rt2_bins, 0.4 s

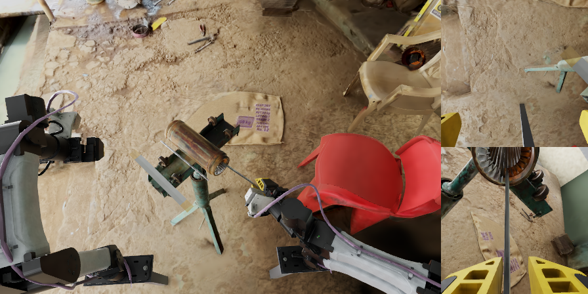R 209 -145 844, 85 47 -26, 48 -46 75, 20. L 272 357 992, 42 0 -91, 1 -100 0, 94. Camera -92 -19 1583, 52 -2 -86, -6 -100 -1

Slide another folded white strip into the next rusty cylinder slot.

0 128 128 128 128 128 128 200 128 128 128 128 128 128 0
